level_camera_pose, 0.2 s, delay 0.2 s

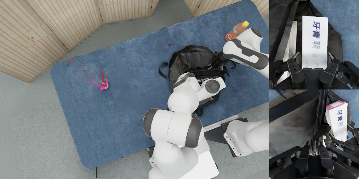R 465 1246 344, -38 88 -28, 4 -29 -96, 12. L 447 1315 212, 22 97 10, 41 0 -91, 68. Camera 1383, 0 99 16, 100 0 0
R616812336462588472504471404012 L612829303522597510541500409068

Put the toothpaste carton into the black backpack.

R617812335463588472503471404000 L611825302522597510540500409068
